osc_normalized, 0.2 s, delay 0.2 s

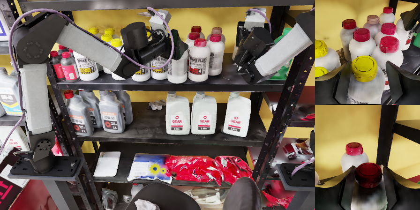R 452 -286 153, 88 -36 30, -39 -92 3, 48. L 369 -3 150, 74 -66 14, -66 -75 -1, 60. Camera -411 2 450, 80 9 -59, 8 -100 -4

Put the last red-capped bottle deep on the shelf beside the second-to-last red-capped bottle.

[0.054, -0.050, -0.002, 0.002, 0.004, -0.069, 0.31, 0.000, 0.000, 0.000, 0.000, 0.000, 0.000, -0.38]
